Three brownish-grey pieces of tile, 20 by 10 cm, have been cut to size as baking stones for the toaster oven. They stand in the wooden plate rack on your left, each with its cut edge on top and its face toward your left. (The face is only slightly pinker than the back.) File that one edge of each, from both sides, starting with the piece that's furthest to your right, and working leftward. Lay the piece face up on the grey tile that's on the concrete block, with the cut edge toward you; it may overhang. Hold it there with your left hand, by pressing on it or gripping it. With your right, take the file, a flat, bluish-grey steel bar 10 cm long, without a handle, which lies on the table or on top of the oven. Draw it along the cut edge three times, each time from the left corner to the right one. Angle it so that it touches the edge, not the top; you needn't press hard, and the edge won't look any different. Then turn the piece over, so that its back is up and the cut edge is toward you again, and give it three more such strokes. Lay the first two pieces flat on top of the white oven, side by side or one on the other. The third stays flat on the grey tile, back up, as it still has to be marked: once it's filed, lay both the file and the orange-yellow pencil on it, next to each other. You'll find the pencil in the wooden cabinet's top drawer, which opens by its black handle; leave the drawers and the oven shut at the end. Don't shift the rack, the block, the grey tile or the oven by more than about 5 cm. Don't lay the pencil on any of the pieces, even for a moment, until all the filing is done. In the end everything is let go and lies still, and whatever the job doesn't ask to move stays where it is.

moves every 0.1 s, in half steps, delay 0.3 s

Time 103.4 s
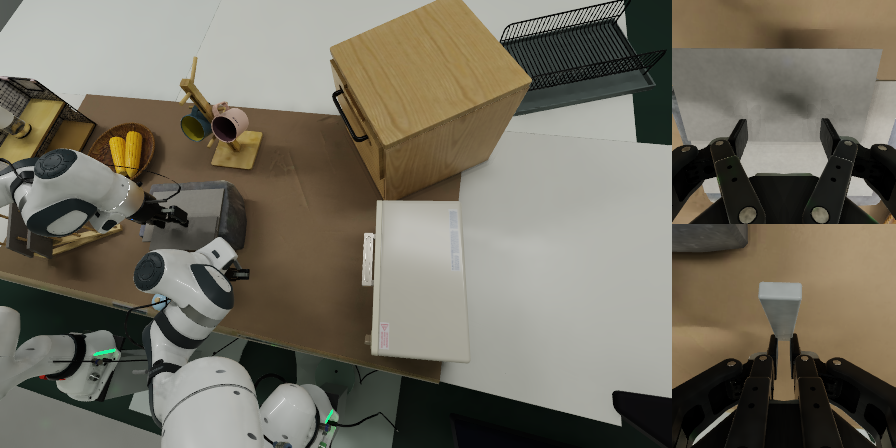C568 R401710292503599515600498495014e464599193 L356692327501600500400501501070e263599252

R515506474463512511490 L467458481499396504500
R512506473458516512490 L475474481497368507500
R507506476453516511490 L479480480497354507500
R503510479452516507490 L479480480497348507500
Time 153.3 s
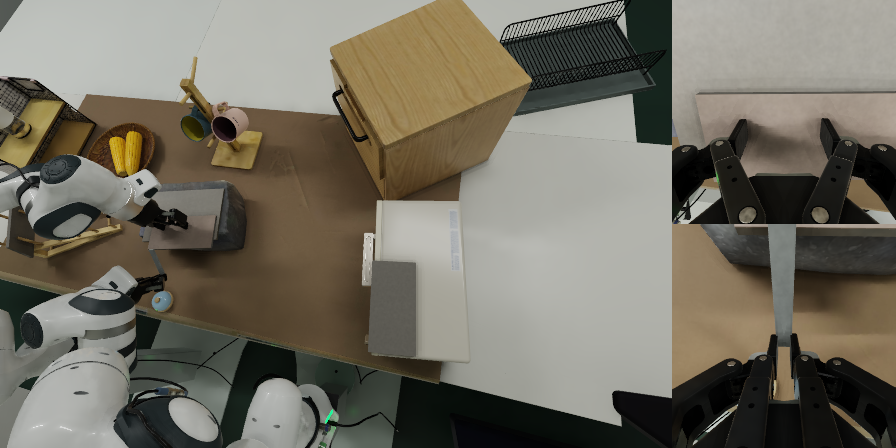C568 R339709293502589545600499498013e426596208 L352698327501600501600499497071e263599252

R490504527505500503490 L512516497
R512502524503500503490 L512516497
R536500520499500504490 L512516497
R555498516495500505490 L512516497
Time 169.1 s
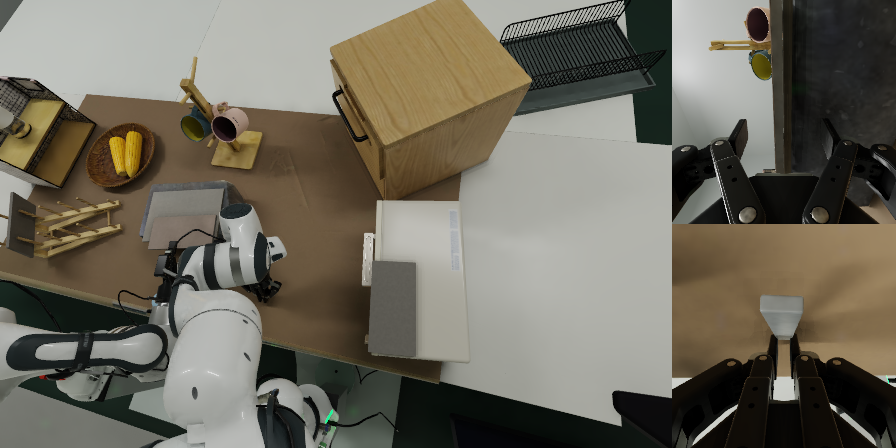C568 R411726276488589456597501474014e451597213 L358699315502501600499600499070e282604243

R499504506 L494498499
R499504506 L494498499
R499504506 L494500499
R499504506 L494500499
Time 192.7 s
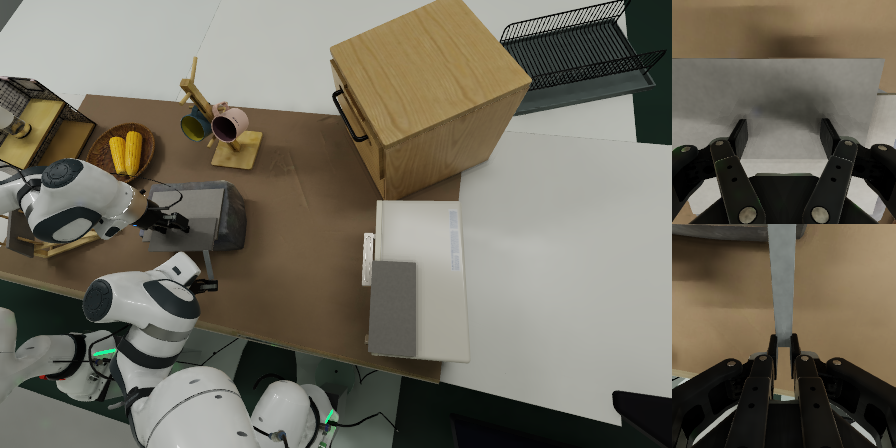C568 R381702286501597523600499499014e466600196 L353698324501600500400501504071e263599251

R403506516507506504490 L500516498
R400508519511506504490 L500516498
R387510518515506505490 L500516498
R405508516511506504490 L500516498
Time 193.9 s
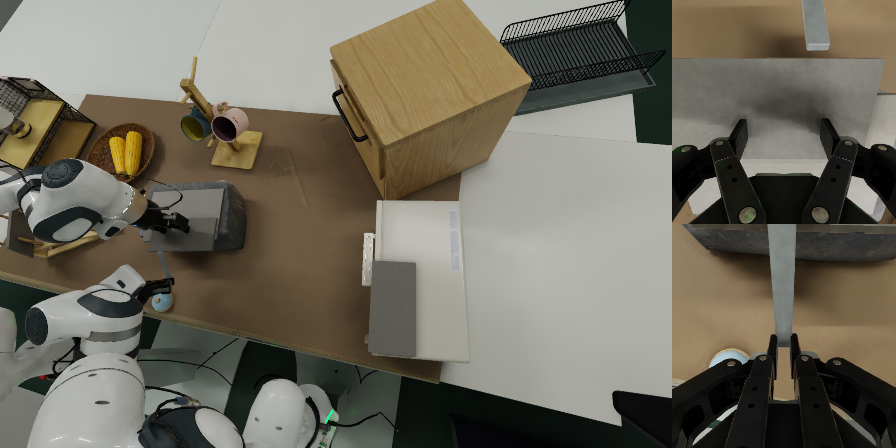C568 R346707289503592539600498498014e434595206 L353698324501600500400501504071e263599251

R435518529512502506490 L500516498
R453510527506502507490 L500516498
R467504524506502507490 L500516498
R492500518502502508490 L500516498
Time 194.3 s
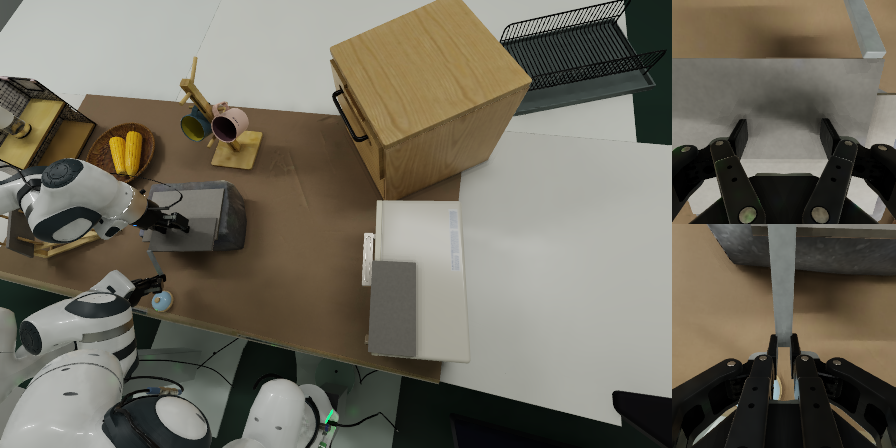C568 R337711293504588548600497497014e423597208 L353698324501600500400501504071e263599251

R514500517498502509490 L500516498
R538498514494502508490 L500516498
R560498509492502508490 L500516498
R574496501487502507490 L500516498
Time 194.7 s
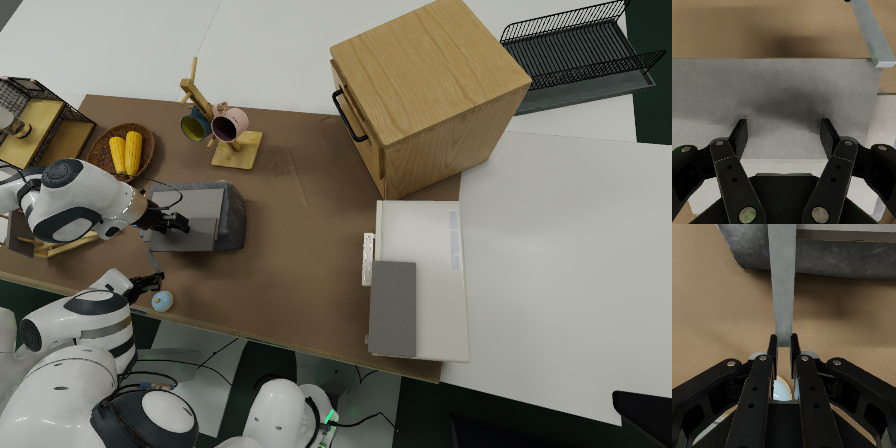C568 R334712295504587549600497497014e419598209 L353698324501600500400501504071e263599251

R581492494486500509490 L500516498
R581490487484500510490 L500516498
R580490483484500510490 L500516498
R577490480484500510490 L500516498
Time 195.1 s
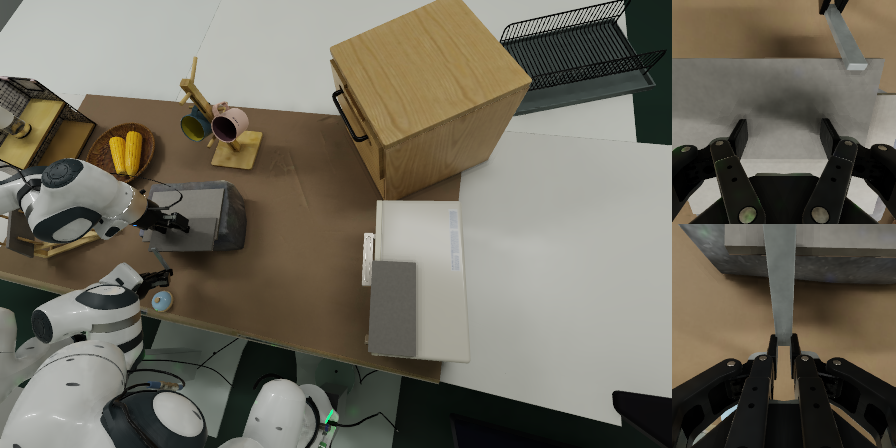C568 R342713297506588546600496496014e423597209 L353698324501600500400501504071e263599251

R576490480484498510490 L500516498
R575492478484498510490 L500516498
R577492480484500510490 L498516499
R577492480484500510490 L500516498
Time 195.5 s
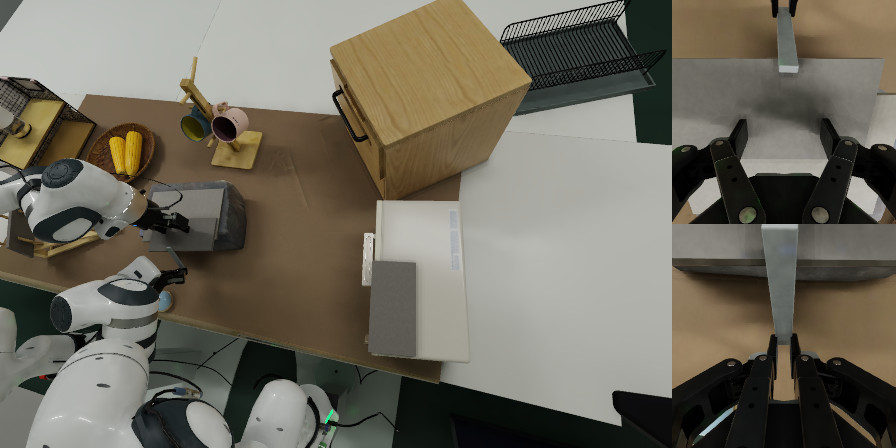C568 R354713297506591540600496495014e431596208 L353698324501600500400501504071e263599251

R577492478483500508490 L498516499
R579490478483500508490 L498516499
R577490478483500508490 L498516499
R577490478483500508490 L498516499
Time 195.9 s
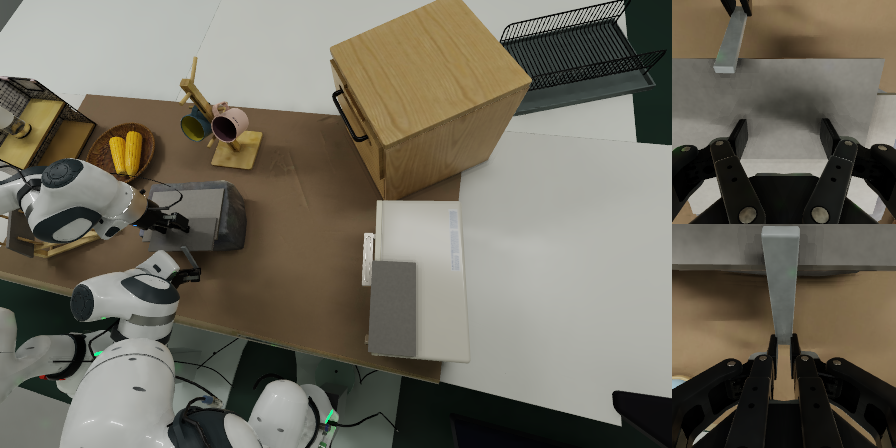C568 R365712297504594534600497496014e440595206 L353698324501600500400501504071e263599251

R577492478483500508490 L498516499
R571494477485500508490 L498516499
R561494478487500507490 L498516499
R549496480488502509490 L498516499
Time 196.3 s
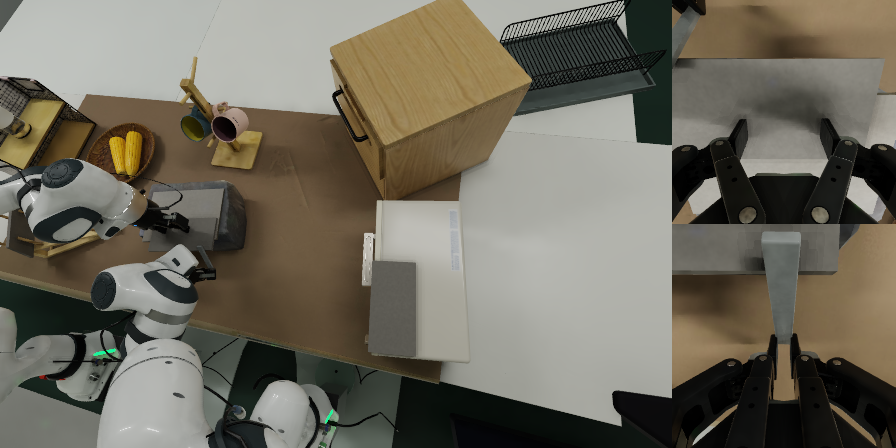C568 R377712296504596528600497496014e449596203 L354698324501600500400501504071e263599251

R528496481492500508490 L498516499
R517482467494500508490 L498516499
R511466450496500507490 L498516499
R506468455496500507490 L498516499
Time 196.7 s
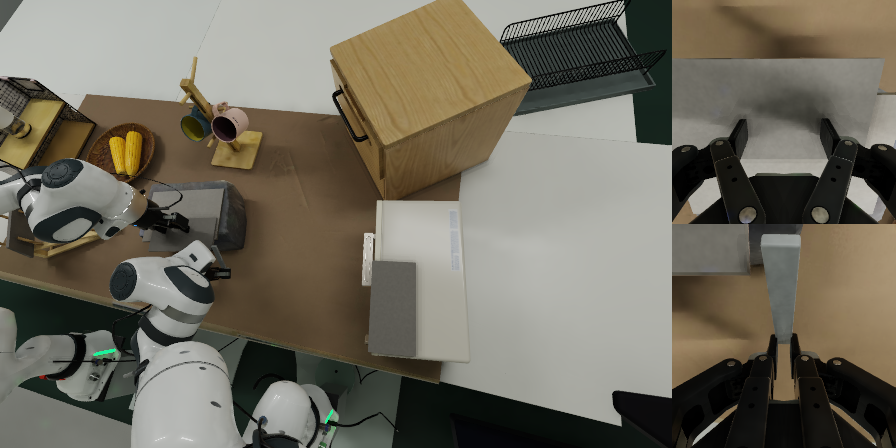C568 R387711295504597523600497496014e457597200 L354698324501600500400501504071e263599251

R502474465497500507490 L498516499
R501486477497502507490 L498516499
R498494484497502505490 L498516499
R497498488 L498516499
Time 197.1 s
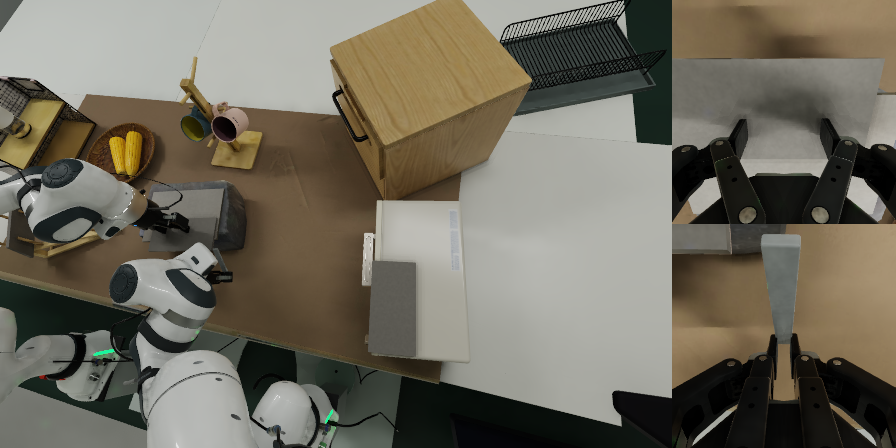C568 R389708291503598521600497497014e462599197 L354698324501600500400501504071e263599251

R498500490 L498516499
R498498490 L498516499
R498498492 L498516499
R499498494 L498516499
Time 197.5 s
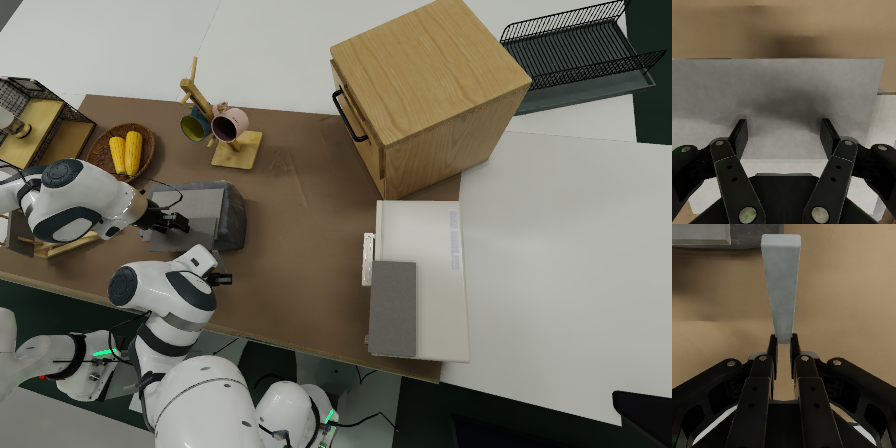C568 R389707290502598521600498497014e465600196 L354698324501600500400501504071e263599251

L498516499
L498516499
L498516499
L498516499
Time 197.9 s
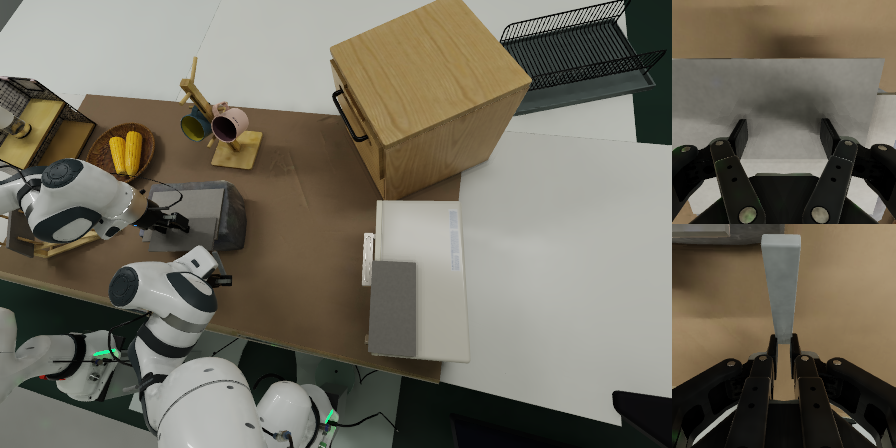C568 R389707289501598520600500496014e466600196 L354698324501600500400501504071e263599251

L498516499
R471504507 L498516499
R441508510 L498516499
R413512514 L498516499
R419510521 L498516499
R408510528 L498516499
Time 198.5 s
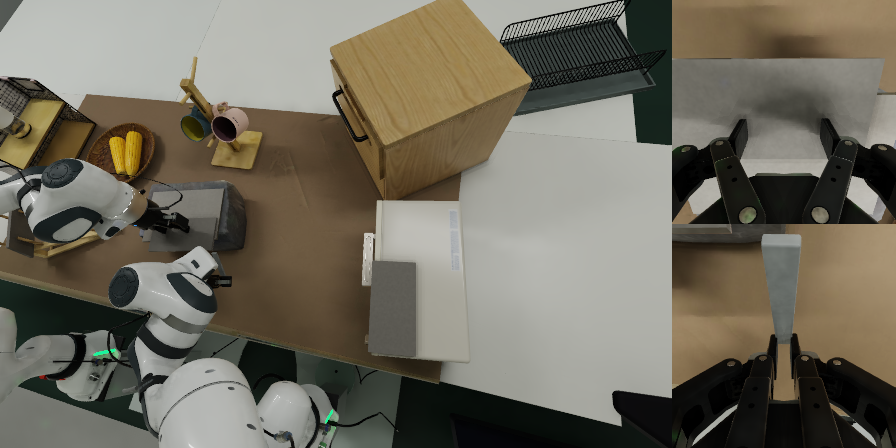C568 R388707288500598519600500496014e465600196 L354698324501600500400501504071e263599251

R402510531 L498516499
R390508532506502499490 L498516499
R408506530506502499490 L498516499
R407510532512502497490 L498516499
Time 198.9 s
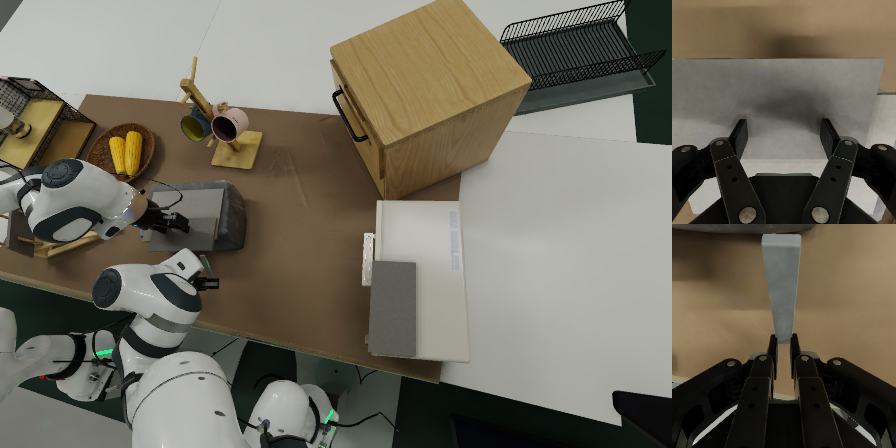C568 R378708287500598518600500497014e459598200 L354698324501600500400501504071e263599251

R403512533516502498490 L498516499
R391514534518502500490 L498516499
R410512529516502498490 L498516499
R408516536520502497490 L498516499
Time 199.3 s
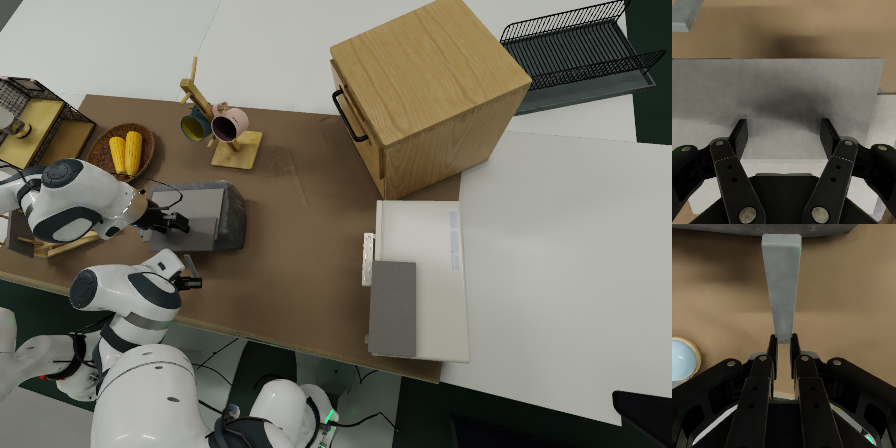C568 R367708288501598520600500497014e449596204 L354698324501600500400501504071e263599251

R403518543524500498490 L498516499
R394520547531500499490 L498516499
R409520542526500498490 L498516499
R406522546528500498490 L498516499
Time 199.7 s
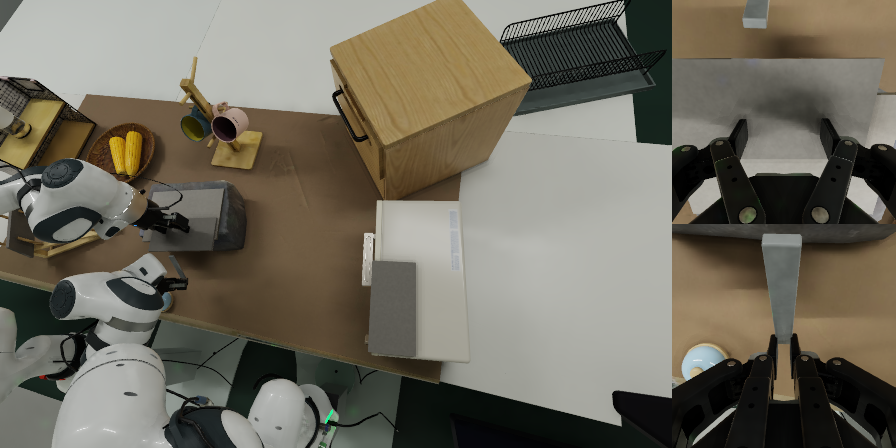C568 R355710289501597526600500496014e439595206 L354698324501600500400501504071e263599251

R404522555531500499490 L498516499
R406520557529498500490 L498516499
R421518549521498501490 L498516499
R434516544515498501490 L498516499
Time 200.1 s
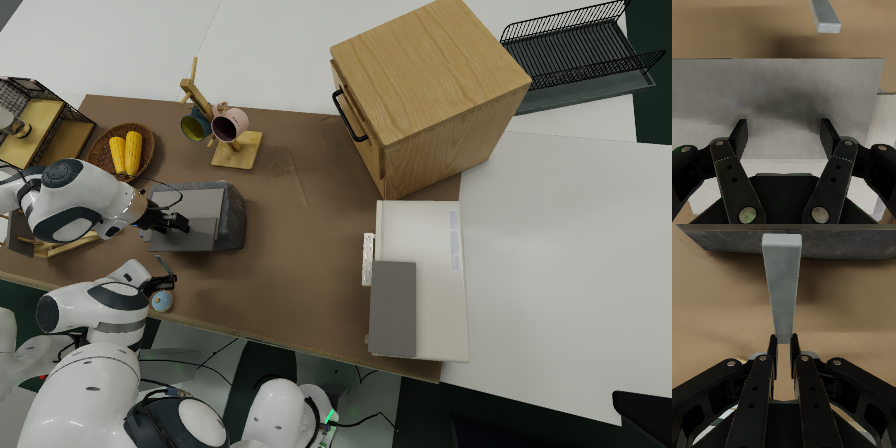C568 R344712293502593537600500496014e428596208 L354698324501600500400501504071e263599251

R454510539511498502490 L498516499
R467506534509498502490 L498516499
R490504529504498501490 L498516499
R512504526500498502490 L498516499
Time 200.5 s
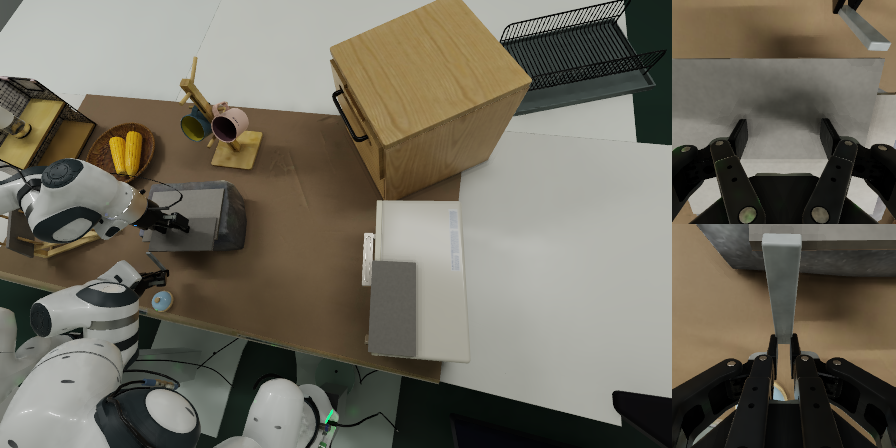C568 R336714297503590544600499495014e419598210 L354698324501600500400501504071e263599251

R536502522499498502490 L498516499
R553502514495496503490 L498516499
R565502505491494504490 L498516499
R576498499489494505490 L498516499
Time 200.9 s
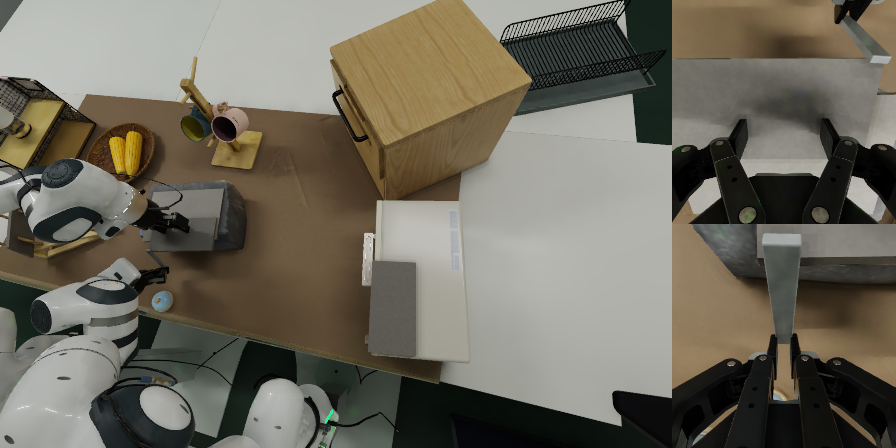C568 R336715300504590544600499494014e417599211 L354698324501600500400501504071e263599251

R579496496487494505490 L498516499
R578494492487494507490 L498516499
R576494491487494507490 L498516499
R573494489487494507490 L498516499
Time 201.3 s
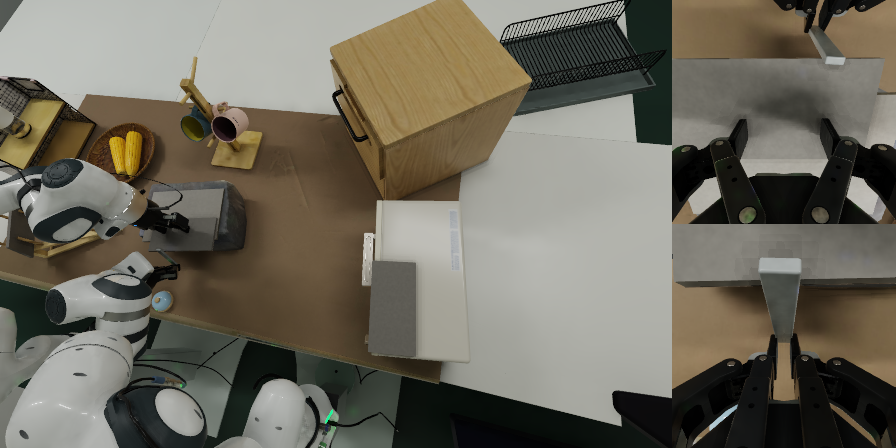C568 R346716301505591540600498494014e422598211 L354698324501600500400501504071e263599251

R573494489487494505490 L498516499
R573494489487494505490 L498516499
R575494489488496503490 L498516499
R577494488488496503490 L498516499
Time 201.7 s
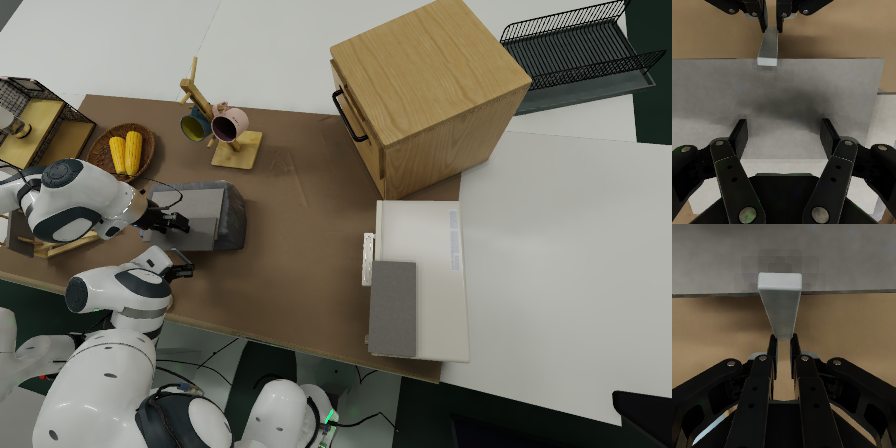C568 R357715301504594534600498494014e430596209 L354698324501600500400501504071e263599251

R579494486486496503490 L498516499
R577494486486496503490 L498516499
R577494486486496503490 L498516499
R577494488486496503490 L498516499
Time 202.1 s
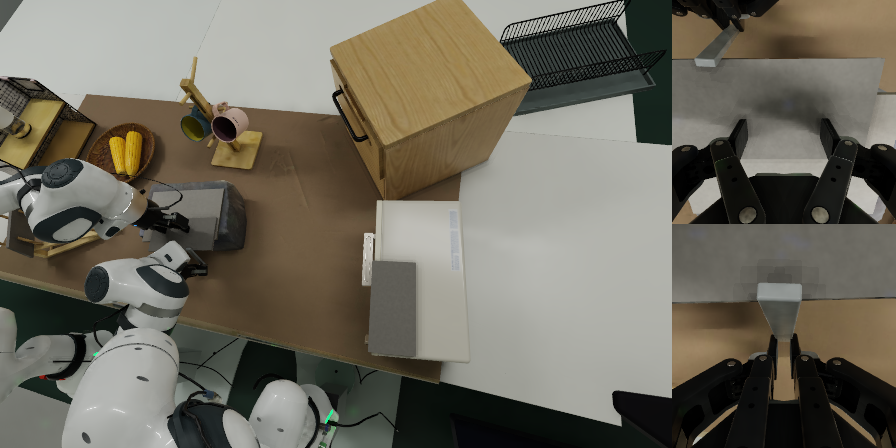C568 R368715300503596528600499494014e439595208 L354698324501600500400501504071e263599251

R571494490488496503490 L498516499
R563494489491496504490 L498516499
R552496492493496504490 L498516499
R533498492495496503490 L498516499
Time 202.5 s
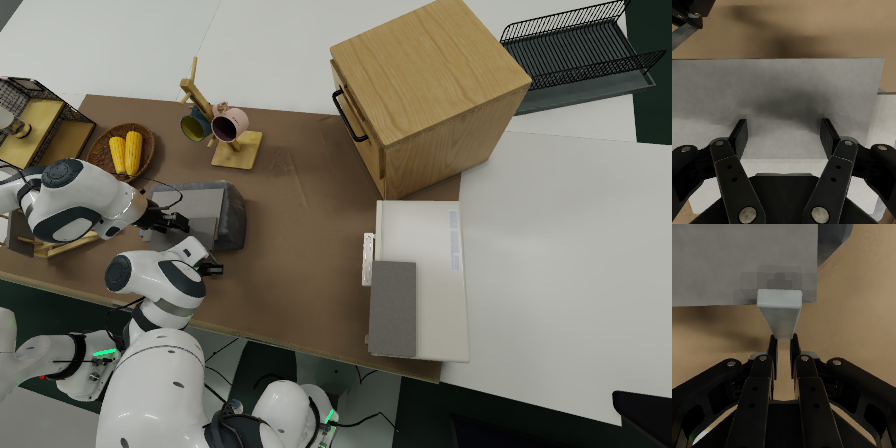C568 R380715299503598522600499494014e447596205 L354698324501600500400501504071e263599251

R520494487497496503490 L498516499
R510492481 L498516499
R508492480 L498516499
R508490480 L498516499
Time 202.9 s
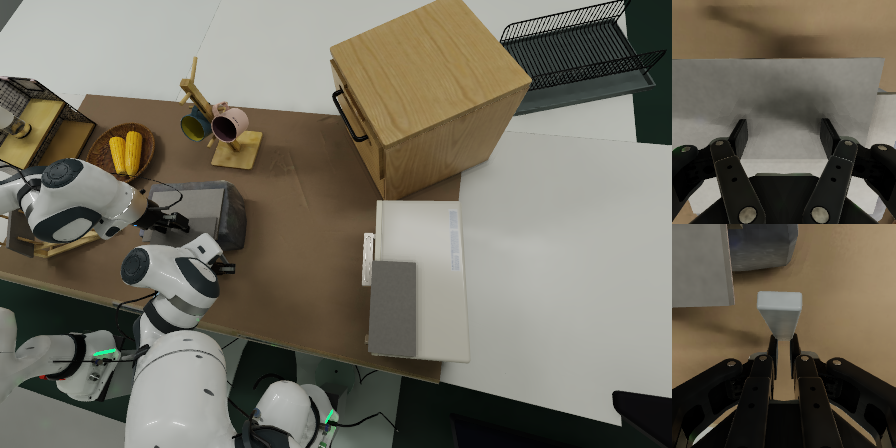C568 R388714297501598518600500494014e453597203 L354698324501600500400501504071e263599251

R508488482 L498516499
R508488482 L498516499
R509488484 L498516499
R508492490 L498516499
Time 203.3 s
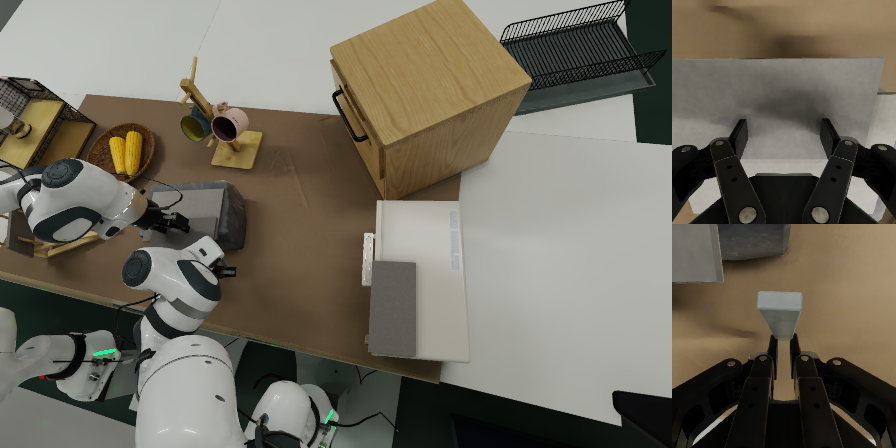C568 R388713295500599517600500494014e456597202 L354698324501600500400501504071e263599251

R507494496 L498516499
R506496501 L498516499
R507498504 L498516499
R507498504 L498516499
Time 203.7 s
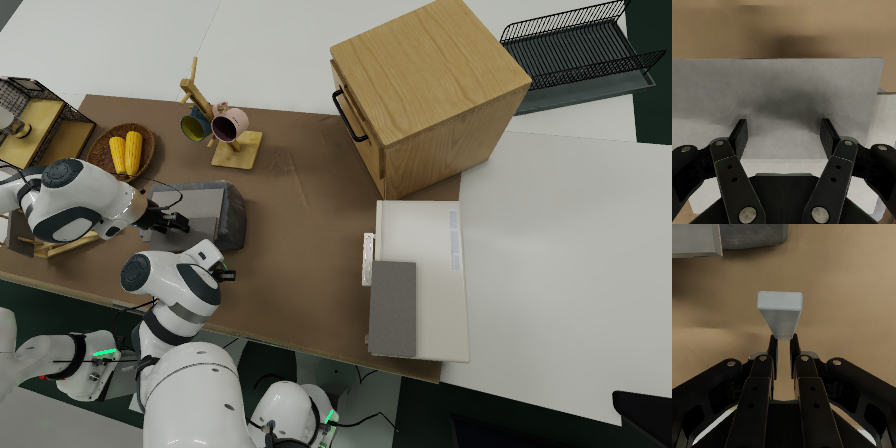C568 R388712292500599516600501495014e459598200 L354698324501600500400501504071e263599251

R505498505 L498516499
L498516499
L498516499
L498516499
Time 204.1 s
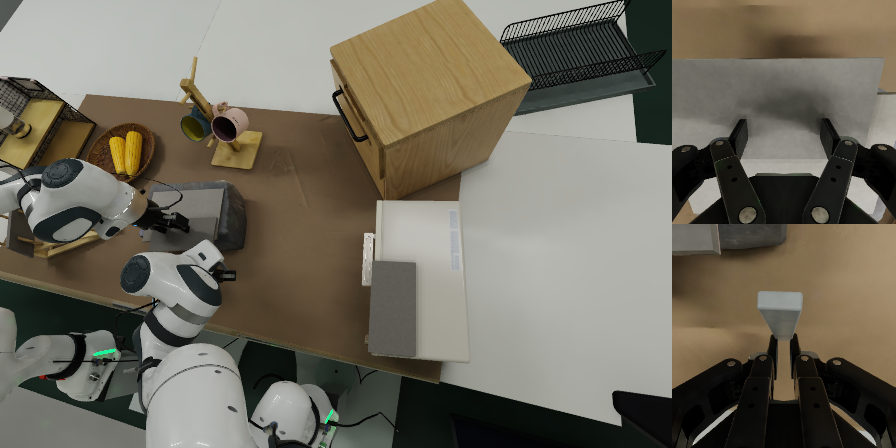C568 R389712292500599517600501496014e460598199 L354698324501600500400501504071e263599251

L498516499
L498516499
L498516499
L498516499
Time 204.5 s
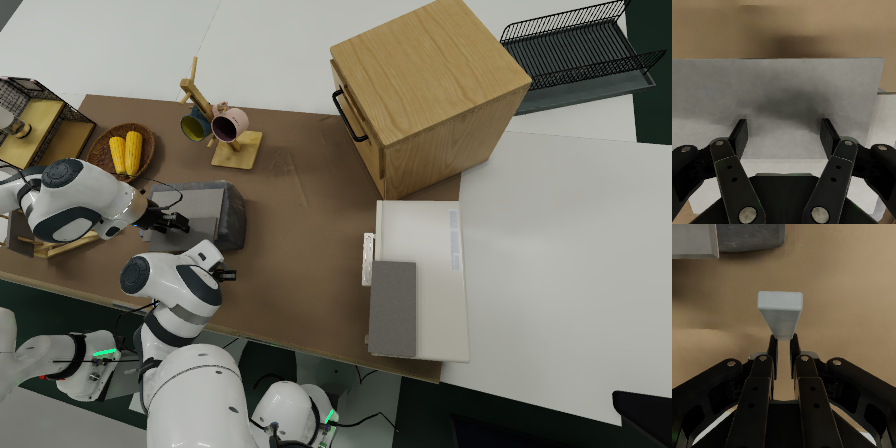C568 R389712292500598518600500496014e460598199 L354698324501600500400501504071e263599251

R528496498 L498486499
R557492497 L498456499
R581488496498500500490 L498426499
R564488493 L495428495
R552492484489498507490 L474416494499490502500
R542496478481500508490 L453408490497480503500
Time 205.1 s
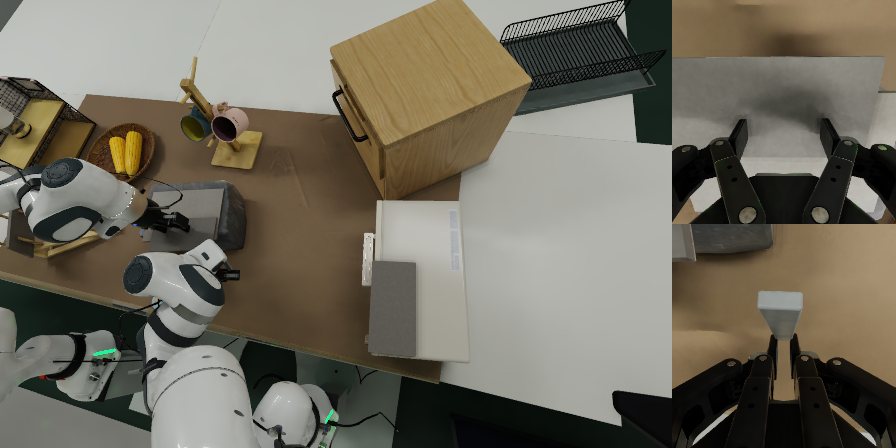C568 R395711293503598518600498494014e463599197 L355697325501600501400501504070e263599251

R541500474474502510490 L436398490497470503500
R528502479478500509490 L440410489499472502500
R520502479470504511490 L450432487499434502500
R517500476464506512490 L461456484499396504500
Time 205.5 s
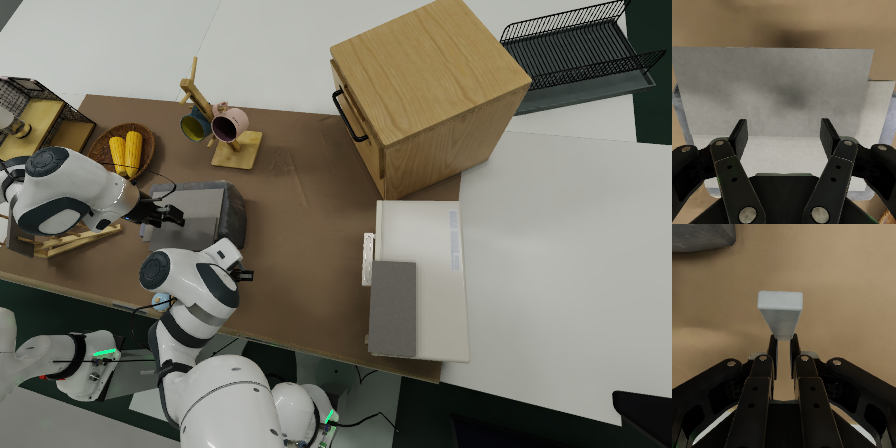C568 R403710291502599513600499492014e468601193 L354689326502600500400502500070e261599251

R513502474456510512490 L469472483497366507500
R509502475454510513490 L473480482497354507500
R503506477451510511490 L475480481497348507500
R503512479451510509490 L476480483497344507500
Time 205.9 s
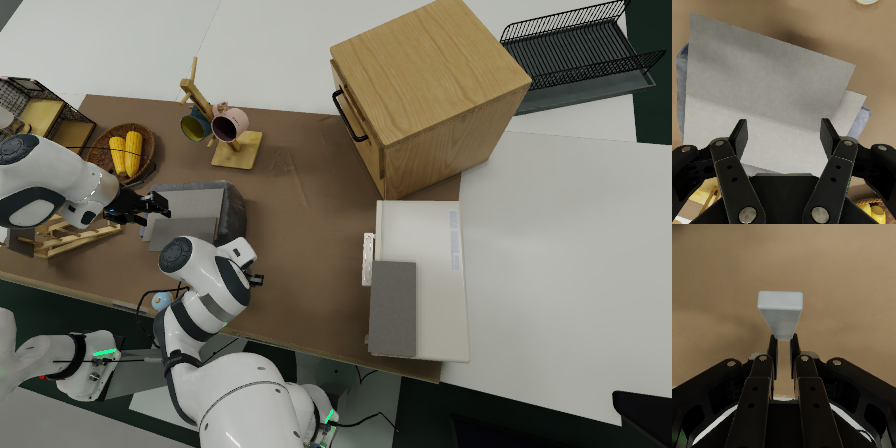C568 R408711285498600499599501487014e471602193 L350682327504600499406503466070e257598250

R504522483450512505490 L476480483497342507500
R505532487449512504490 L476480483497342505500
R504542499463508500490 L477480483497352505500
R501546512477502499490 L477480483497368505500
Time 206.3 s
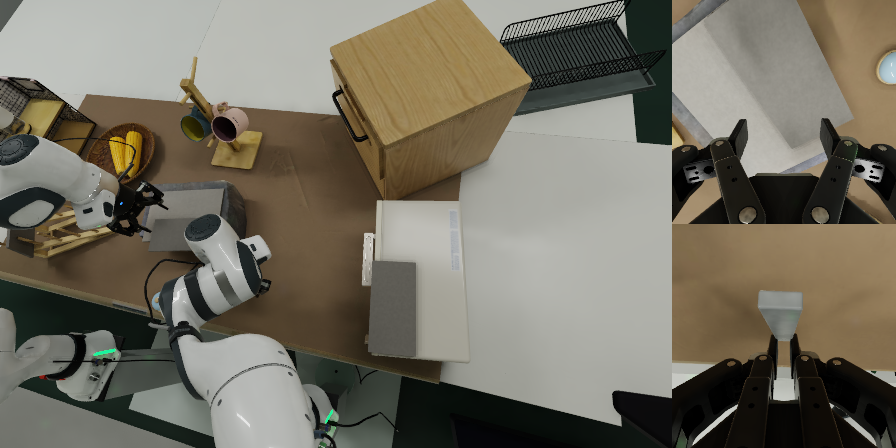C568 R411712278491596475598504479014e471602198 L350682327503600500454501411070e257598250

R500544518489500496490 L477482483497390505500
R497534521493498497490 L480482484497420505500
R496528526 L480482484497422505500
R495526530 L481482482497422505500
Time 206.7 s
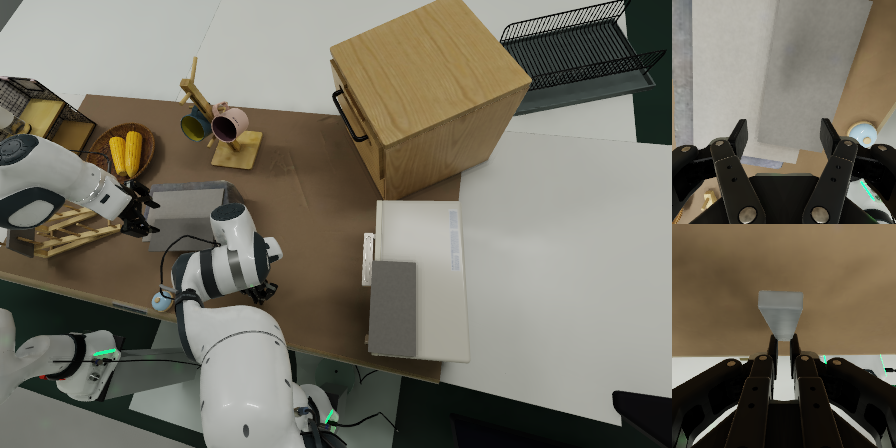C568 R412718274488590458596501474014e463599206 L350682327503600500523499403070e257598250

R495526530 L481482482497420505500
R495526530505502503490 L483482481497424505500
R495526530507502503490 L483482481499446504500
R494526528507500503490 L483480481499466504500
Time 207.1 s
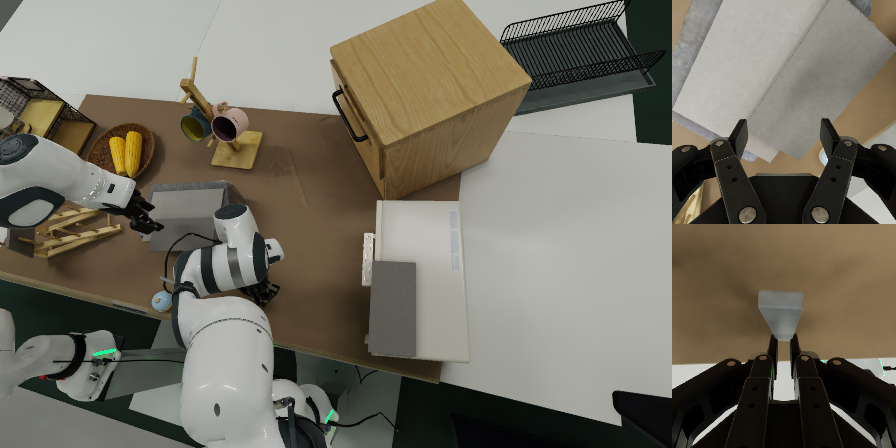C568 R412722273490588454597498475014e457598210 L349682327503600500559499419070e257598250

R493526524 L483480481499480504500
R493522522e457496516 L482480484499488504500
R493518522 L482480484499490504500
R493516522 L482480484499492504500
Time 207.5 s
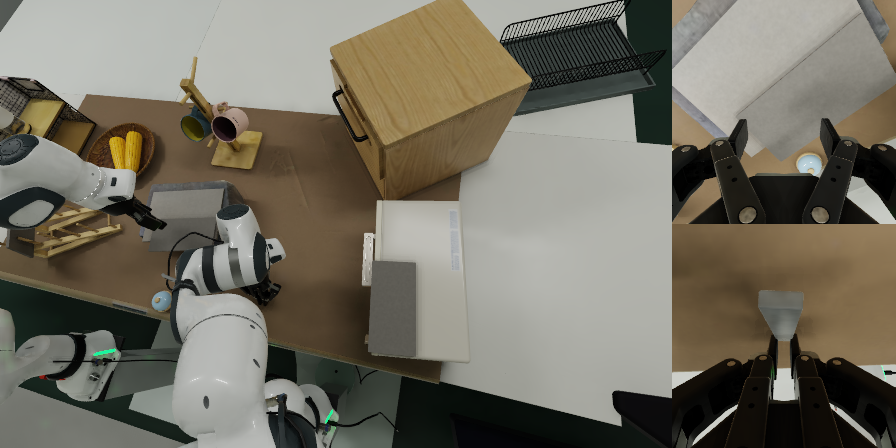C568 R412724274490589455597498474014e454598211 L349682327503600500576498435070e257598249

R495512522 L484480485501494504500
R495510522 L488480491
R493510522 L490486494
R496508519 L493492497
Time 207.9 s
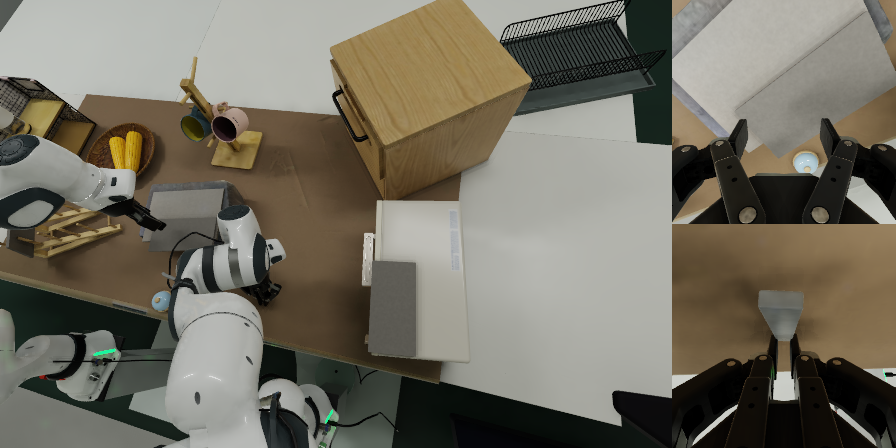C568 R412726274490588454597498475014e452597212 L349681326501600500579499438070e257598249

R499506513
R500502510 L500506500
R502502508 L502508500
R501502506 L502508500
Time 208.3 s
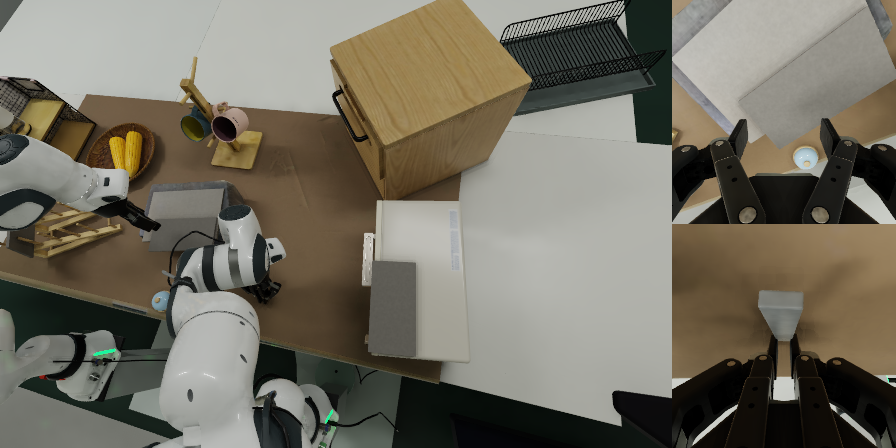C568 R411727276488589456597500474014e451597212 L347678325501600500579500439070e255598248

R501502506 L502508500
R501502506 L500506500
R503502503 L502506501
R503502503 L502504501
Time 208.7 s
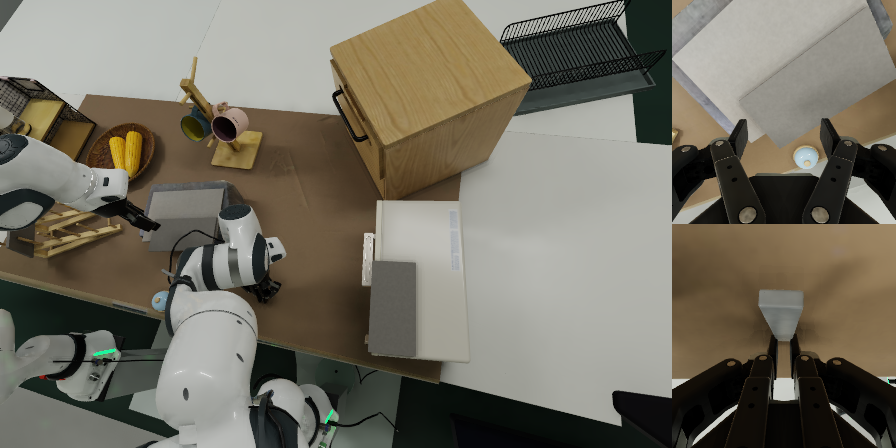C568 R411727276488589456597500474014e450597212 L347678324501600500579500439070e255598248

L503502503
L503500503
L503500503
L503500503
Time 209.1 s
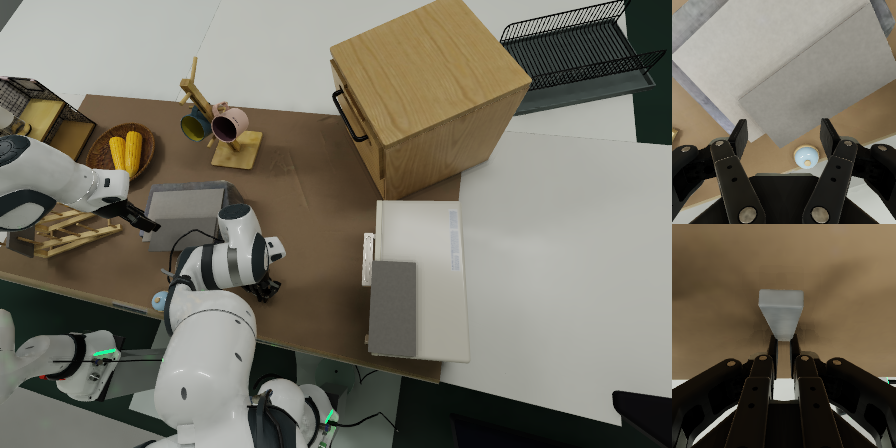C568 R411727277488589457597500474014e449597212 L347679324500600500579500439070e255598248

L503500503
L503500503
L503500503
L503500503
R502500501500500500540 L479496507500496500472
R502500501500500500540 L453494511499492502472
R502500501500500500540 L431490512499486502472
R500496498498500500534 L414488508497482503487
R495464497500500500520 L413486498497484503500
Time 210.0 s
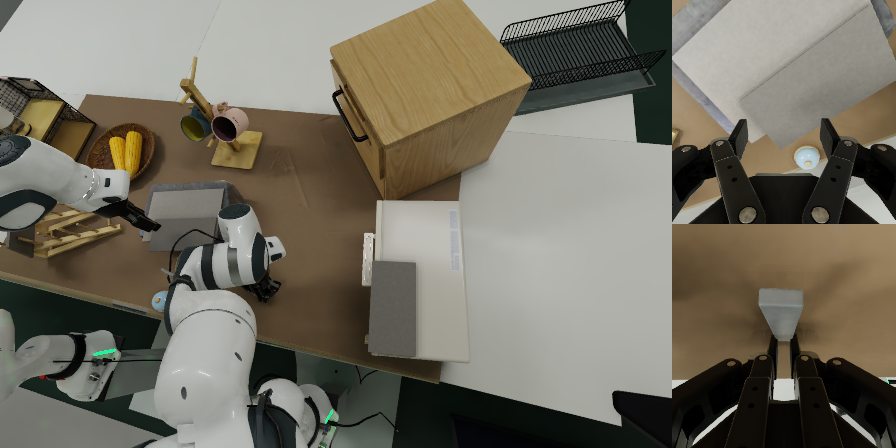C568 R411727277488589457597500474019e449597213 L346679325500600501580500439063e254598248

R491434498502498501507 L417484488495486503500
R491406498 L425486485495486503500
R494408493502500501500 L440488481495490503500
R488406503515492501500 L435490484495488503500
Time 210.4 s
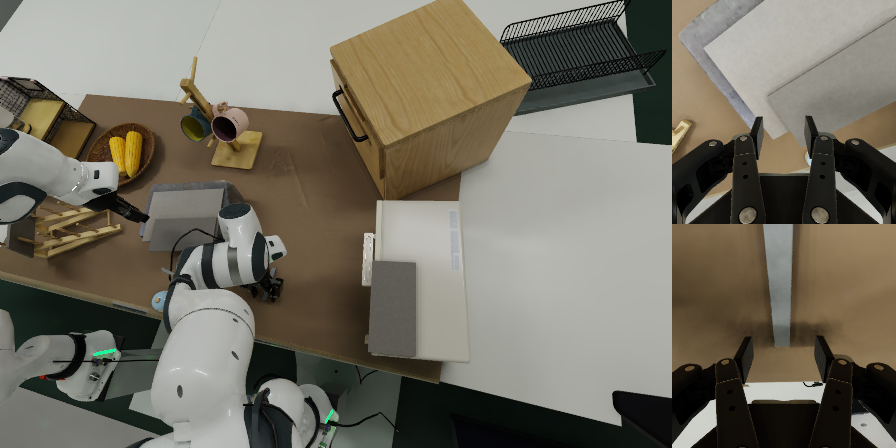C568 R412727278489590458597500475058e449597213 L337679330499600501584502445042e251598248

R482406512526484498500 L423488487495486505500
R485424506522486497500 L433490487495488503500
R480428511528484496500 L425488487497486503500
R481434517533480492500 L419486486497486503500
